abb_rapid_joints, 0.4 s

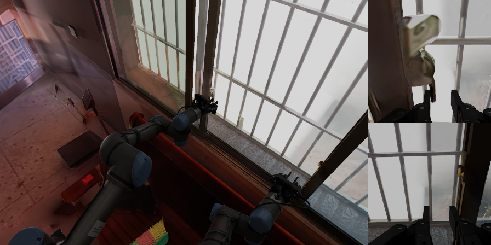R joints -71 -142 -86 33 72 4, 889 -233 407, 97 0 -26, 0 -100 0, 27. L joints -81 -162 -48 14 84 1, 1039 315 382, 96 5 -26, 5 -100 -1, 27. Camera 207 -236 1359, 47 44 -76, 69 -73 0
T_ROB_R: MoveAbsJ [-71.1,-142.5,-86.5,33.1,72.0,4.2], vmax, fine, tool0;
T_ROB_R: g_MoveTo 26.5;
T_ROB_L: MoveAbsJ [-80.5,-162.0,-47.7,14.4,83.7,1.2], vmax, fine, tool0;
T_ROB_L: g_MoveTo 27.0;

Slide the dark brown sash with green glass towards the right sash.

T_ROB_R: g_MoveTo 26.9;
T_ROB_L: MoveAbsJ [-88.2,-162.8,-45.5,13.4,87.0,0.2], vmax, fine, tool0;
T_ROB_L: g_MoveTo 26.1;
